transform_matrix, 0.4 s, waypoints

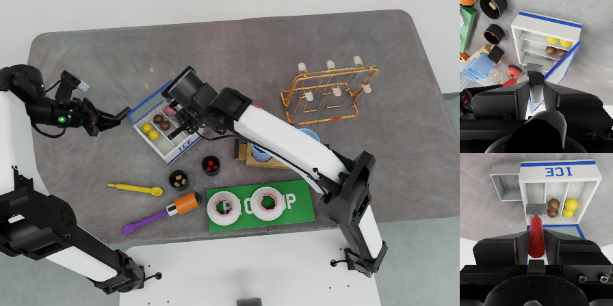R 375 115 172, 45 36 -82, -62 79 1, 17. L 365 297 196, 19 -63 -75, 72 61 -33, 17. Camera 35 33 796, 35 -2 -94, -8 -100 -1
right matrix: -0.647 -0.618 0.447 0.375 -0.500 0.786 0.363 0.115 -0.576 0.012 -0.817 0.172; gripper: 0.017
left matrix: -0.666 0.721 0.190 0.365 0.481 0.610 -0.630 0.297 -0.571 -0.328 -0.753 0.196; gripper: 0.017

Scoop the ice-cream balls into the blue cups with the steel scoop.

right matrix: -0.642 -0.625 0.444 0.375 -0.500 0.781 0.375 0.115 -0.581 0.019 -0.814 0.152; gripper: 0.000
left matrix: -0.665 0.722 0.191 0.365 0.481 0.610 -0.630 0.297 -0.571 -0.327 -0.753 0.196; gripper: 0.011
